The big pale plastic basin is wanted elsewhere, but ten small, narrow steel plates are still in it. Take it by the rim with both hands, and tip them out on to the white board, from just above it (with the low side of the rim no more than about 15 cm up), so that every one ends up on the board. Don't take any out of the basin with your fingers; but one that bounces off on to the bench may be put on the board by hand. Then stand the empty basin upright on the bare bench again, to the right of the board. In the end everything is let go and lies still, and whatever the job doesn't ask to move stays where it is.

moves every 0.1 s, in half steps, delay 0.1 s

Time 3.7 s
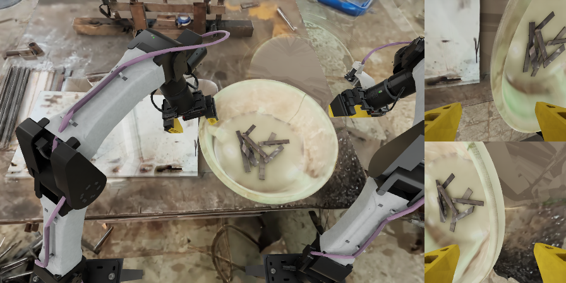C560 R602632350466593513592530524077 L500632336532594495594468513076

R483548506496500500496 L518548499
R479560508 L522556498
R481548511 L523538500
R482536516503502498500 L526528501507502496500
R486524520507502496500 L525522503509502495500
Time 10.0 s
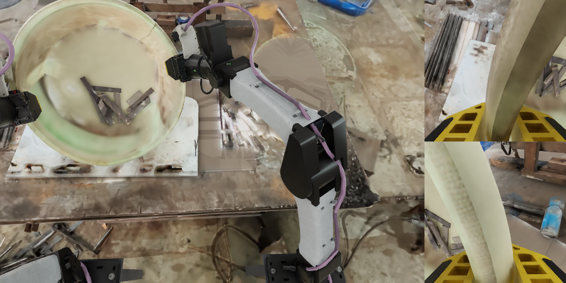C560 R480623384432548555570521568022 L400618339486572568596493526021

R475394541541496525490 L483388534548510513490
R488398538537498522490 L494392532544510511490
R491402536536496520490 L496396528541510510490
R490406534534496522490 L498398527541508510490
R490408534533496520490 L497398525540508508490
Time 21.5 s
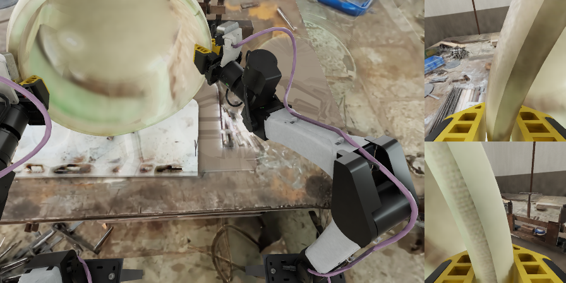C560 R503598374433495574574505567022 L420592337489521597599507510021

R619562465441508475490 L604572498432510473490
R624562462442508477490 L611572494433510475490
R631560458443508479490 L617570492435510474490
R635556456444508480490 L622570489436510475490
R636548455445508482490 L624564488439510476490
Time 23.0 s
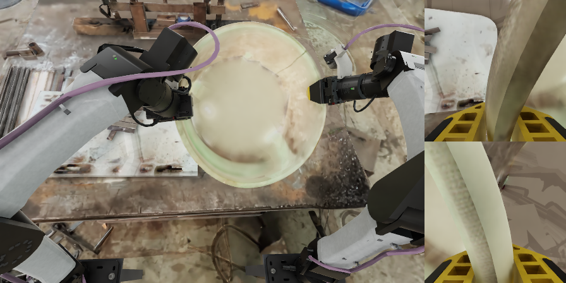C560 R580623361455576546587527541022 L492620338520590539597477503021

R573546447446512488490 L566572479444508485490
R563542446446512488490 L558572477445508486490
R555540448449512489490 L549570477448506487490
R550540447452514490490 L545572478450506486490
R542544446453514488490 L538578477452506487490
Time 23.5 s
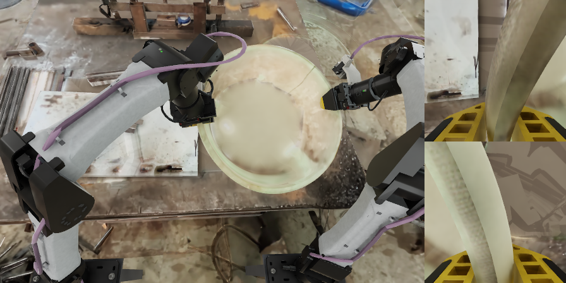C560 R593634359459587528589531534022 L504630338525595518596473508021

R536546448453514488490 L533582478452506487490
R528544453459514490490 L523580479458506488490
R520540455466514490490 L516578481465506488490
R512520458472514492490 L509560483470506490490
R510508459476514491490 L505550485475506489490
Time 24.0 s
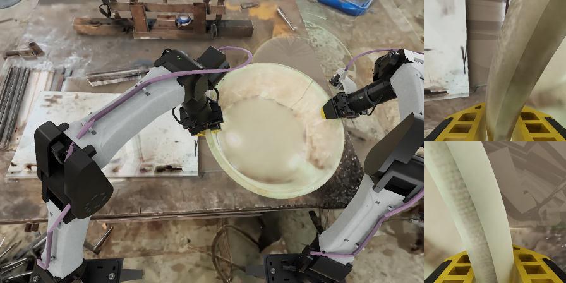C560 R598644357462591516590533529022 L509640336528596505595472512021

R509498464477514493490 L503540489476506491490
R507498465479514492490 L503540489478506490490
R506496464478514495490 L503538489476506491490
R506496464478514495490 L503538489476506491490
R505496466480514494490 L502534487479504492490
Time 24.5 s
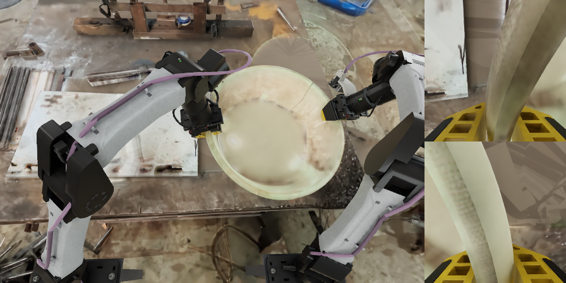C560 R599645356463592514591532528022 L510642336529596503595471511021

R500494469483512499490 L499524487482502494490
R495492477487508501490 L495514484486500499490
R491490482490508503490 L494508487488500500490
R490488487493508504490 L494506490492500502490
R489488493496506505490 L493502492
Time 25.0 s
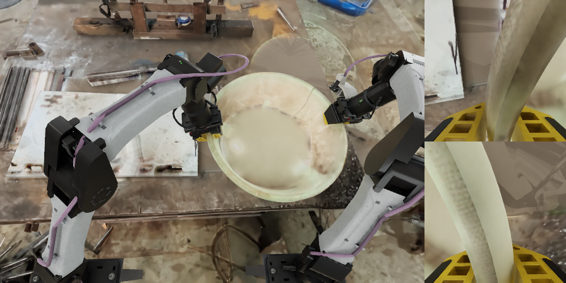C560 R601646353468594508593530524022 L511645335533594495594468511021

R488488496499506505490 L492500495
R490488499500506507490 L492500498
R490488499501506506490 L492500498
R491488501501506506490 L495500499
R492488502503504505490 L496500500
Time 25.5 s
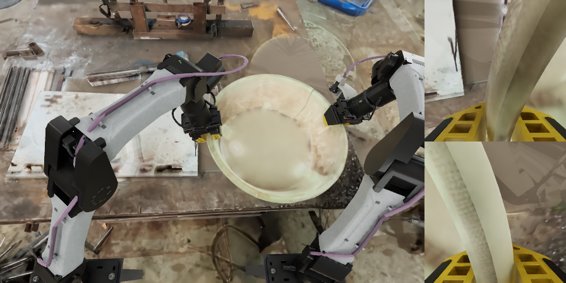C560 R601646352468594507593530523022 L511645334533594493594468512021

R492490502503504505490 L496502500
R493492504503504505490 L496504500
R493494504503504505490 L496506500
R494496506 L497506499
R496496505 L499506498
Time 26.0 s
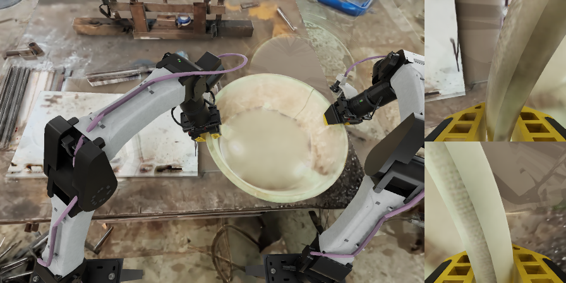C560 R600645352467594507593531521022 L510644335533594494594468512021

R498498504 L501504497
R498498504 L500504496
L501504495
L501504495
L501504495
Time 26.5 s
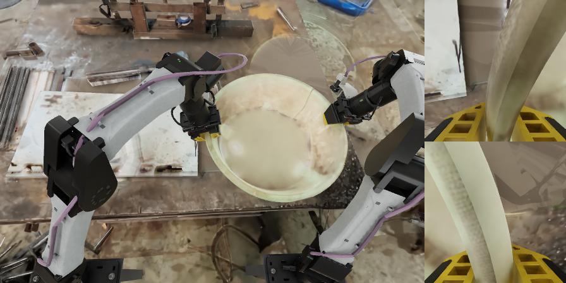C560 R600645352466594508593532520022 L510645335532595494594469512021

L501504495
L501504495
R499502503 L501508495
R499506503 L501512497
R501514502 L501520497
R499518503 L501524497
R500514504 L501520497
R500510504 L501518497
R500510504 L501516497
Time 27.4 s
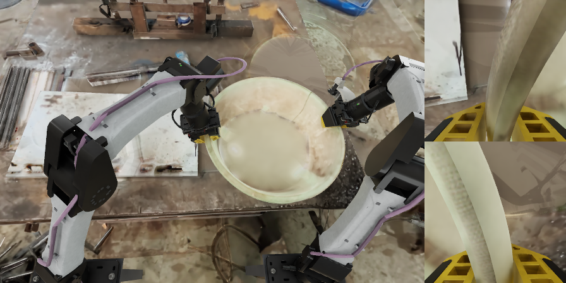C560 R600649352466594507593532519022 L510648335531595494594469512021

R499512503 L500518496
R498512504 L500516496
R499508503 L500514496
R498504504502496499540 L500508496499498498540
R499504505502496499540 L500508496499498498540
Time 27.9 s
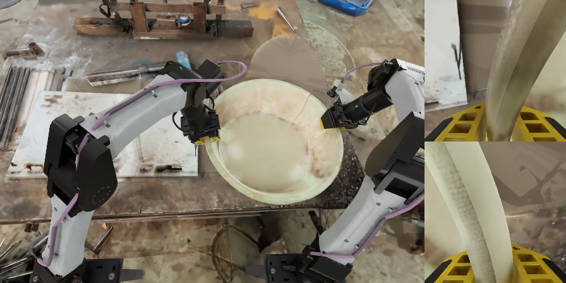C560 R600651351466594508593532519022 L510650335531595495594469512021

R504508507502496496531 L498506492497502499531
R534520517504500484500 L484504474491508505500
R548528522504502476500 L477508465489512509500
R548526522504502476500 L478508464489514509500
R548526522504502476500 L478506464489514509500
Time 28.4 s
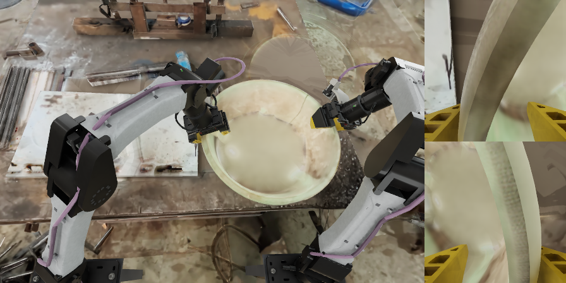C560 R593648349456590506588542521061 L512651339536593500592465517060

R545526520504502476500 L480504470491512508500
R539524518504502479500 L483502475492510507500
R532520511501502483500 L486500480494506506500
R524518504498502489500 L491496489
R514514501496502493500 L495496496
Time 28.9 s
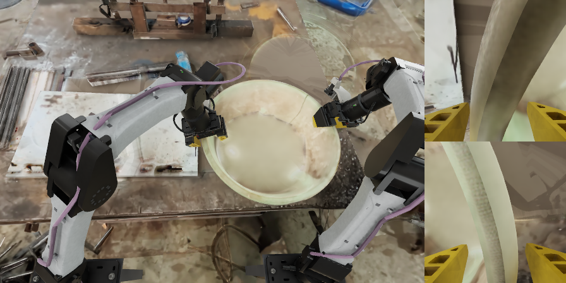C560 R597649352464593509591534523061 L510652336533594495594468513060

R506510499 L500494500
L501494502
R497496499 L502494503
R496494500 L502494503
R496494500 L502494503
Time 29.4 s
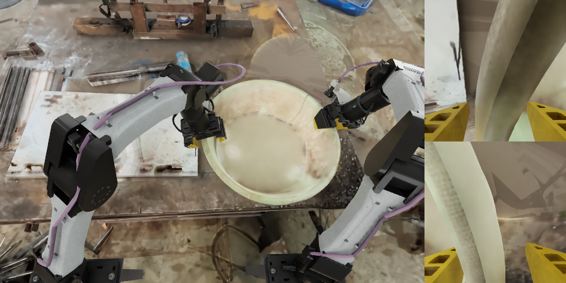C560 R599651352466594508592532522061 L510652335532595493594469513060

R497496499 L502494503
R496496498 L502494503
R496498498 L502494503
R496498498 L502494503
R498498497 L500494504
R498498497 L500496504
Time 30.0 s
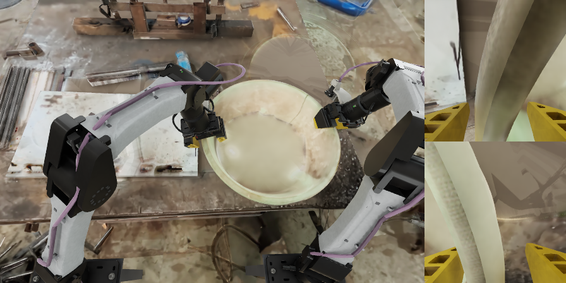C560 R599651352466594508592531522061 L510652335532595494594469513060

R496498498
R496498498
R502484496499500503533 L497484502502500499534
R509470495499500503533 L490470503502500499534
R516446495501500502517 L480446502503500501517
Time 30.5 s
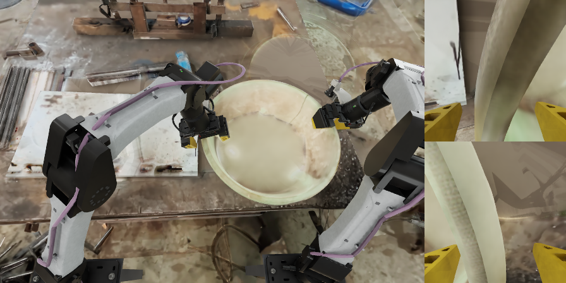C560 R599651352466594507592532522077 L510651335532594494594469513077

R523434491 L471426501
R525428483502498503500 L451410499511500510500
R522428475500498504500 L434404495518502517500
R517440471503496505500 L428412490525502527500
R511452472508494505500 L426422489531502532500
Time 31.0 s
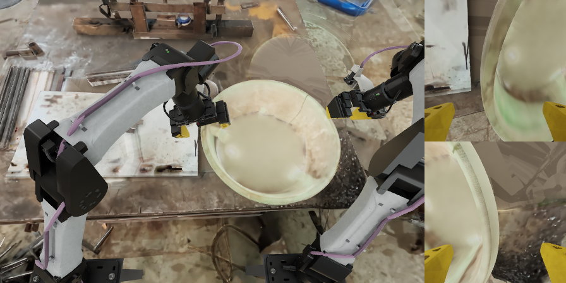C560 R605635352468594514593529521094 L505635336532595502594468511093

R506464471508494505500 L428438490536502537500
R502456473511494503500 L432450492537502538500
R499452475514494501500 L438462491535504539500
R496452474514496501500 L438470491534502540500
R494462475511496503500 L440478497530502538500
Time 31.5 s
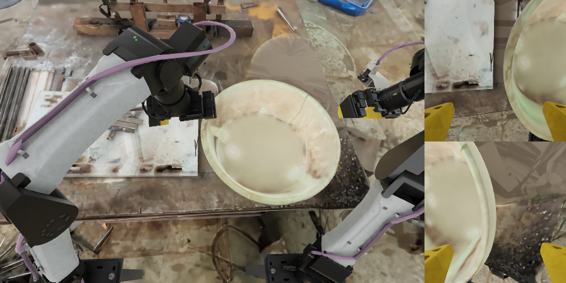C560 R608629348467593518593528523094 L494619333516595525598482506093

R494470478509496504500 L442480497528502535500
R493480481507496503500 L451486499525502529500
R491484482505496504500 L459490501520502525500
R492486486504496502500 L475498506514502520500
R492486491504496502500 L487504510508502514500
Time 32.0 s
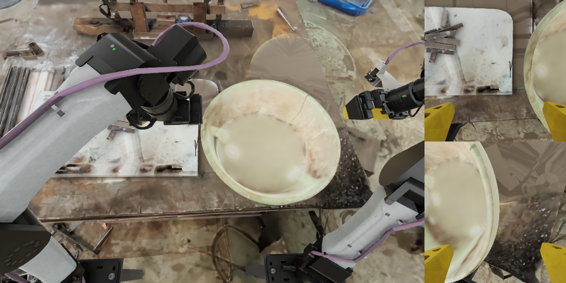C560 R609625345466592521593528524094 L485613331503592540600495504093

R492488491 L495512510504502511500
R492488491 L498514508502502511500
R492488491 L497514507501502509500
R492490491 L499514505501502509500
R492492491 L500516504500502507500
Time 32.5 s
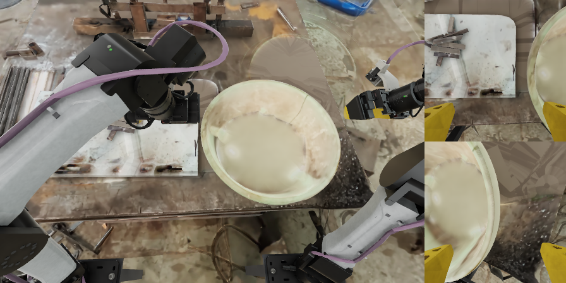C560 R609625345466591522592528526094 L483612331500591542600497505093

R493498492 L502514503
R496502493 L502510503
R497504495 L502508503
R498502497 L502508503
R498502497 L502508503
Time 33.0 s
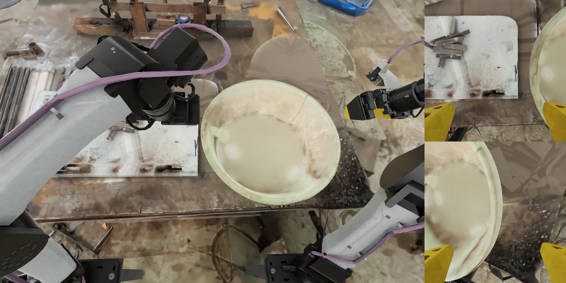C560 R608624345466591523592528527094 L483613332498590543600500504093

R498500497 L501506502
R498500497
R498500497
R498500497
R498500497
R498500497
R498500497
R498500497
R497502495
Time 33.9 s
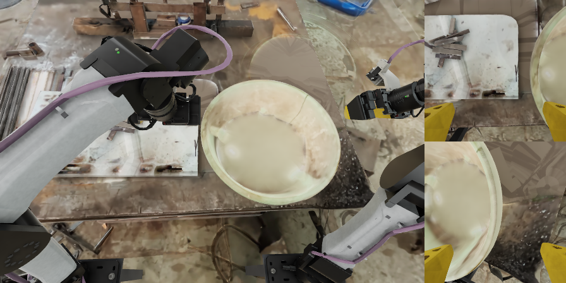C560 R608623345466591523592528527094 L483614332498591542600501503093

R499504494
R497504495
R497504495
R496504493
R497504495
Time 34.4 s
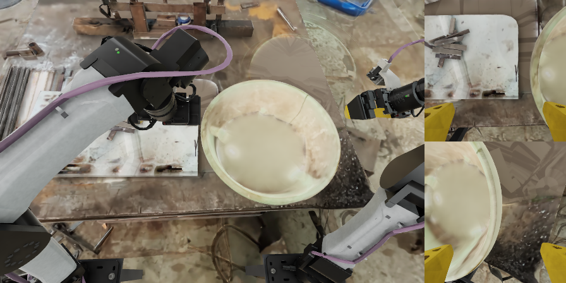C560 R608623345466591524592527527094 L483614332498591542600501503093

R496504493
R497504495
R497504495
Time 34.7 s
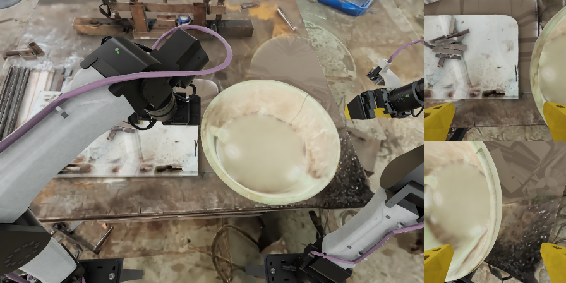C560 R608623345466591524592527527094 L483614332498591542600501503093

done
